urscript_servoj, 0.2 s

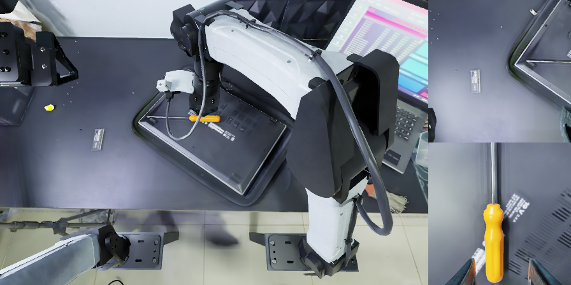R joints 35 123 108 -69 -6 -53, 349 35 91, 1 14 -99, 100 -3 1, 41. L joints 13 77 98 -84 6 10, 274 277 303, 46 0 -89, 2 -100 2, 98. Camera 55 2 557, 38 0 -93, 1 -100 0
servoj([0.6111, 2.1527, 1.8806, -1.2119, -0.1072, -0.9282]) # right
rq_move(149) # right
servoj([0.2319, 1.3498, 1.7109, -1.4714, 0.1066, 0.1795]) # left
rq_move(0) # left

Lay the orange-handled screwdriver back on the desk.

servoj([0.6098, 2.1531, 1.8963, -1.2541, -0.1072, -0.9295]) # right
rq_move(146) # right
